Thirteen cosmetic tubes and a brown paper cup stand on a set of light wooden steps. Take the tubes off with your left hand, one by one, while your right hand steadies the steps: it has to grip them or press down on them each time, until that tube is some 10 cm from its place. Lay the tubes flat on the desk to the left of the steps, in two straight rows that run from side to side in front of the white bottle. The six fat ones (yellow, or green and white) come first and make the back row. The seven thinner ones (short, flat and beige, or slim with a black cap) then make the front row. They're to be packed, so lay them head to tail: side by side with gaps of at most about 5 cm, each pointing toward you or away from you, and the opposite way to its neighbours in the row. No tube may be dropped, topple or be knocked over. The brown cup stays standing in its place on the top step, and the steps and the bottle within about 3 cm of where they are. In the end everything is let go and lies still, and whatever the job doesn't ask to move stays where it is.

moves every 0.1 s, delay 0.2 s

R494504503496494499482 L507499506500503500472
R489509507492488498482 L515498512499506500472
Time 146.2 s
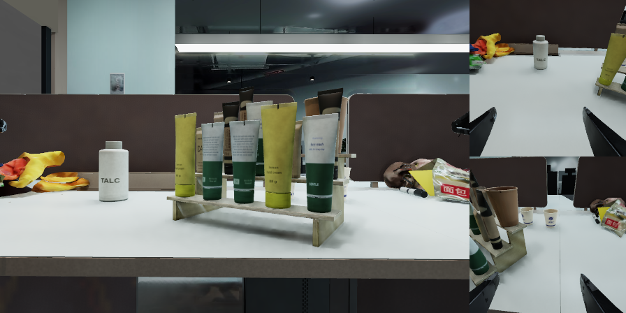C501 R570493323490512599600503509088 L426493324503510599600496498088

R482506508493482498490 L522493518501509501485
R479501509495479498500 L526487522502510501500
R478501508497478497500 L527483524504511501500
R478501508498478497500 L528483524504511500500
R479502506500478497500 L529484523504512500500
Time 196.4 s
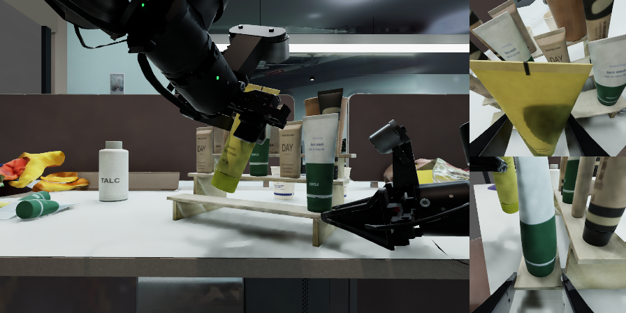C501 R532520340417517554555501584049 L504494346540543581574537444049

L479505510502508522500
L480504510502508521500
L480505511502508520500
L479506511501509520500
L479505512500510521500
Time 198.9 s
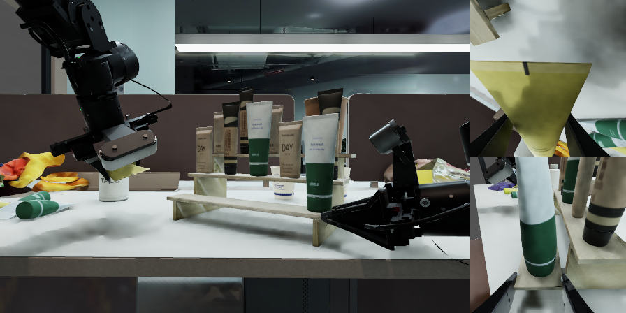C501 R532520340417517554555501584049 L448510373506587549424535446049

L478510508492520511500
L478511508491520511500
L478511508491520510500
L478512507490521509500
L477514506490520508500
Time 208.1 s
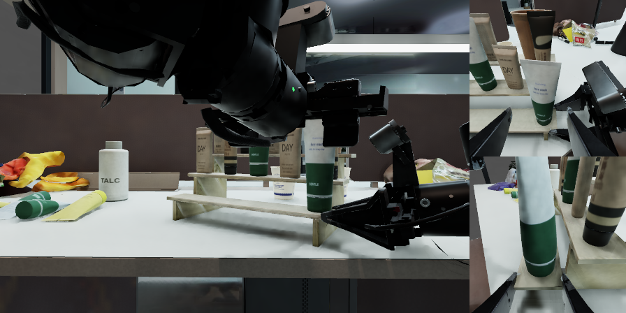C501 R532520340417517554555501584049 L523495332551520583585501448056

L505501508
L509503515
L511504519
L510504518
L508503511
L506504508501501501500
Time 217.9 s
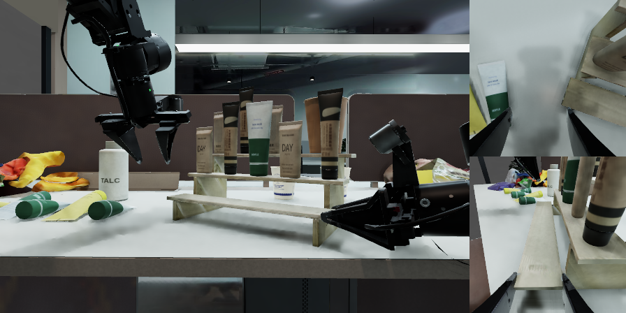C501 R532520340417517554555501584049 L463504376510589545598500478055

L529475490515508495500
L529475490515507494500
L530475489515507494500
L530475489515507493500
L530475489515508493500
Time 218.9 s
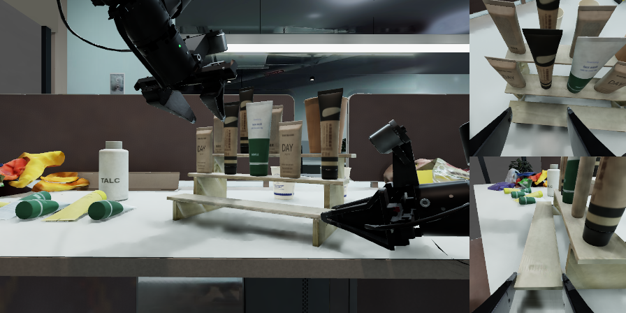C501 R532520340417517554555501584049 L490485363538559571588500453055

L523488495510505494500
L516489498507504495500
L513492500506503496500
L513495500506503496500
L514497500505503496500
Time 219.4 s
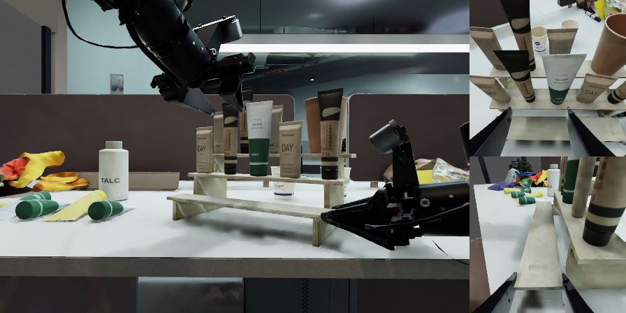C501 R532520340417517554555501584049 L498482361545548575586500448055

L512498500504503496500
L511497500504503497500
L512498500504503497500
L512498499504503497500
L509498499504502497500
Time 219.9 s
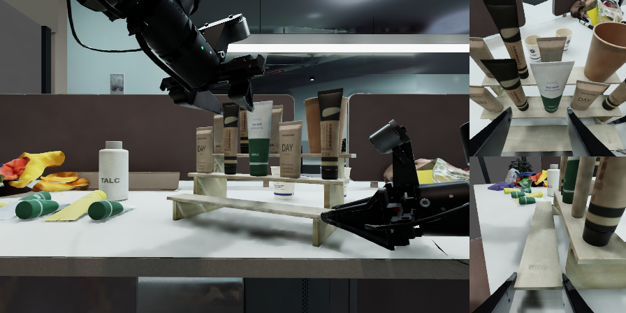C501 R532520340417517554555501584049 L502482362549543576584500446055

L506497500503501497500
L504496500
L504497500
L504497499
L504497499
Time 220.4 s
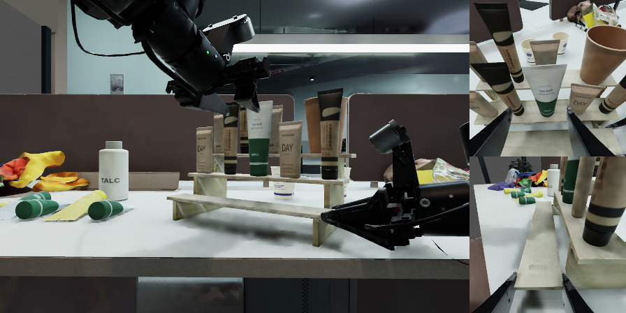C501 R532520340417517554555501584049 L504483361551540577583500445055

L502498500
hold
hold
hold
hold
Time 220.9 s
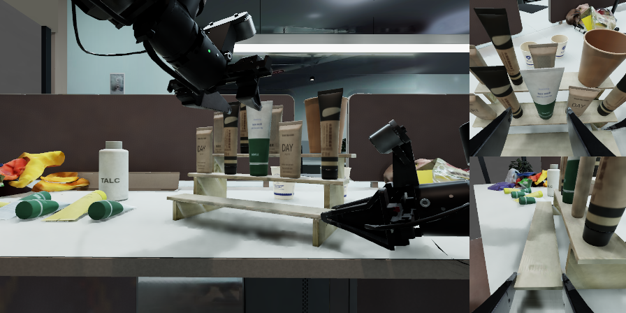C501 R532520340417517554555501584049 L505482361551538577583500444055

L505505506500499500500
L510509512500497500500
L512509515
L511505516
L507501512
L505501510
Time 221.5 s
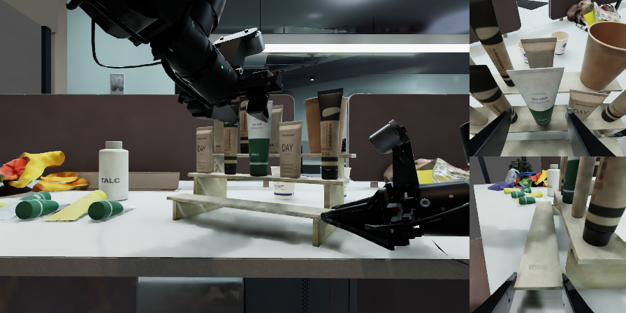C501 R532520340417517554555501584049 L509486365550539577584500445055

L504500510
L504501510
L503500509
L502498506
L502497506
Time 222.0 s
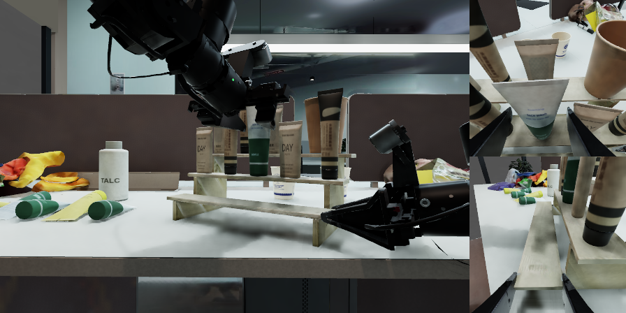C501 R532520340417517554555501584049 L511489369550539577584500446055

L503497507
L503498508
L502497505500499500494
L500496503500499500494
L499497501500499500488
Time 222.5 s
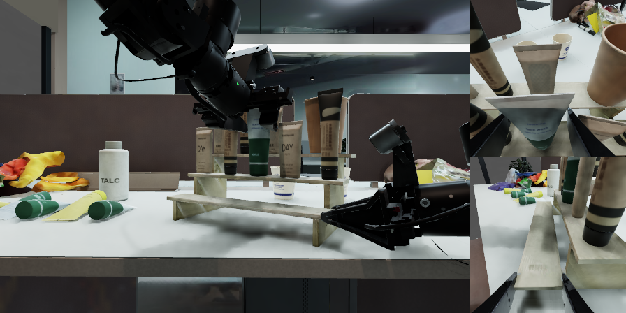C501 R532520340417517554555501584049 L513489372550539578584500446054

L500498500500499500488
L500498500500499500488
L500498500500499500494
L500498500500500500494
L500498500500500500494
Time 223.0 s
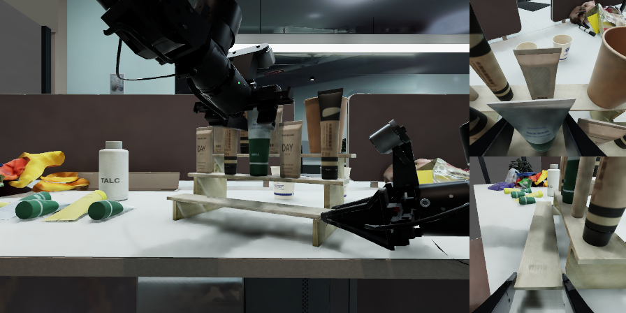C501 R532520340417517554555501584049 L513489372549538578585500447046

L500498500500500500504
hold
hold
hold
hold
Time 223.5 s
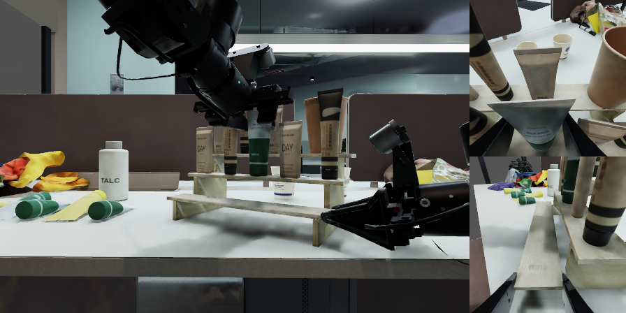C501 R532520340417517554555501584049 L513489372549539578585500447046

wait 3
L496492495500500501500
L492484490501501503500
L488483487504502510500
L486488487505504517500
L485497489505505521500
L485501491505506522500
L486502495506506522500
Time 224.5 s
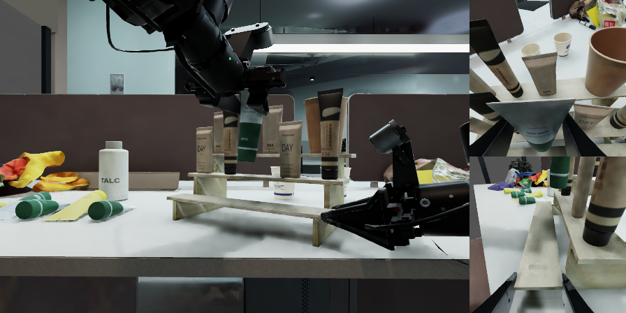C501 R532520340417517554555501584049 L509482368547542578583510445046

L486504497506507522500
L486506500505507521500
L486506502505507521500
L485506504505508521500
L485506504504509521500
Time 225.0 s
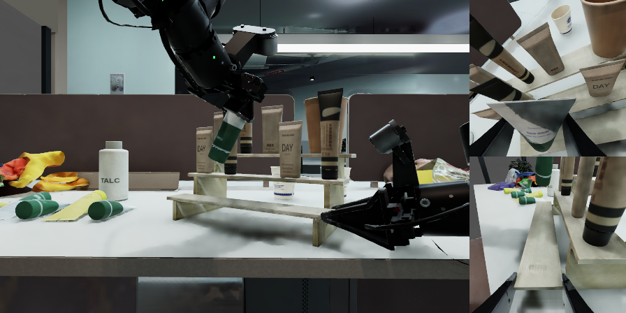C501 R532520340417517554555501584049 L502485365539552576566542437046

L485507505504509521500
L487508504504509520500
L487509505503510520500
L486511506502510521500
L485513507502510521500
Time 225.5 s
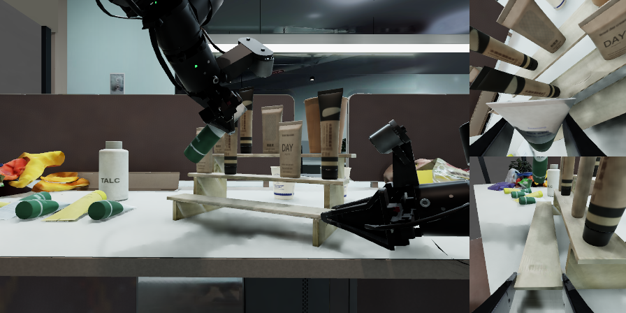C501 R532520340417517554555501584049 L496488366532559574539563433046

L486514506501511521500
L486513506501512520500
L486513506501512520500
L486514506500512519500
L486514506499513519500
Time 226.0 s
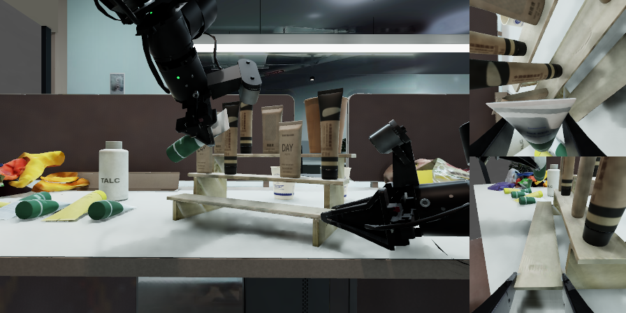C501 R532520340417517554555501584049 L489493368525567570507571430046

L486513506499514519500
L487514505499514519500
L487515505498514519500
L486515505498515518500
L485514505497515518500
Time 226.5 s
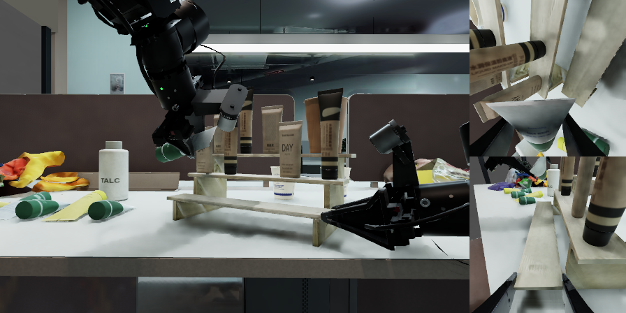C501 R532520340417517554555501584049 L483498371517573566472568432046

L486514505497515518500
L487514504496516517500
L486515504496516517500
L485515504496517516500
L485516504496517516500
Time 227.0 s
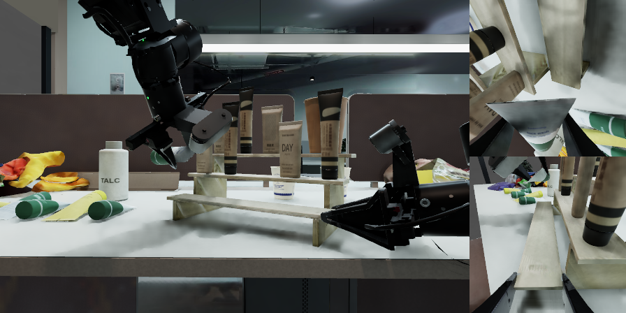C501 R532520340417517554555501584049 L476503374511580559441553439046

L486515504495517515500
L486515504494518515500
L486515503494518515500
L485516503494518514500
L486516502494519513500
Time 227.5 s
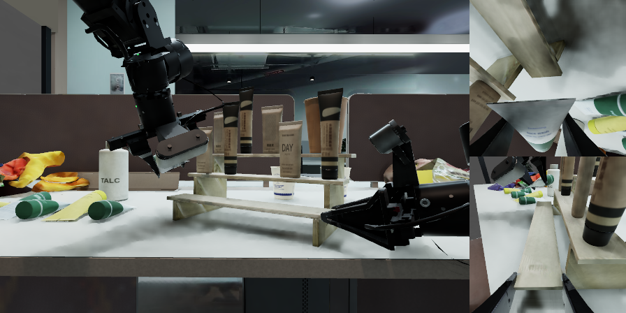C501 R532520340417517554555501584049 L470508376506586551417533455046

L485516503493519513500
L485516503493519513500
L485517502493519512500
L483521501492520512500
L484522501493519510500
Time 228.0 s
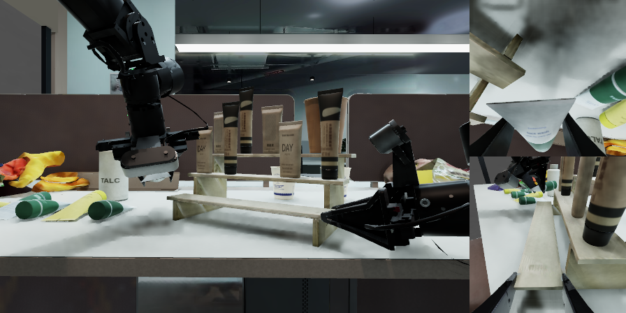C501 R532520340417517554555501584049 L463514379502590543403513479046

L488517500494513507500
L492515499496508504500
L494515498497505502500
L493516498498503501500
L494516498498502501500
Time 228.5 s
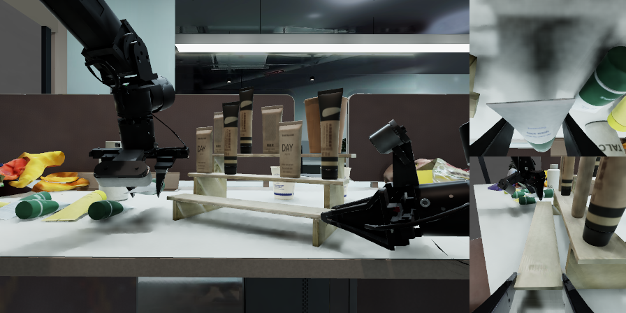C501 R532520340417517554555501584049 L458520380500593537400501498046

L496511498
L497510498
L497511498
L496513497
L496514497
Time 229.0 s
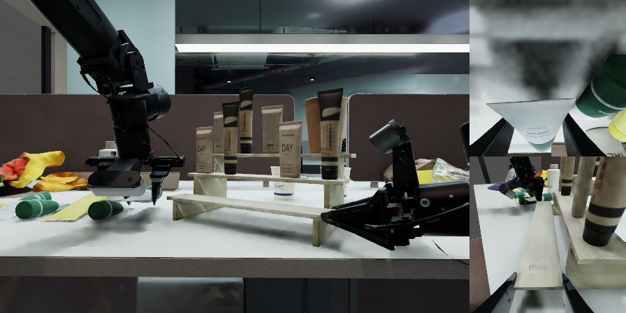C501 R532520340417517554555501584049 L456524380500593536400500500046

L496511497
L498508498
L499506497
L499506497
L499506497
